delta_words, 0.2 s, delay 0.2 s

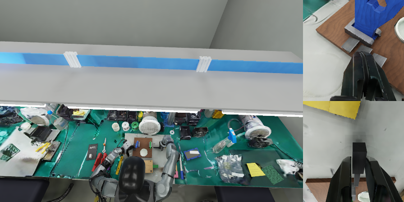R 102 1060 372, -20 98 -2, -2 -3 -100, 14. L -136 1065 377, 68 56 47, 57 0 -82, 0. Camera 1090, 2 76 64, 100 -2 0

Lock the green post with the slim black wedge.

R left 1 up 8 away 9 tipaway 2 close 14 L down 3 near 2 tipnear 1 tipleft 1
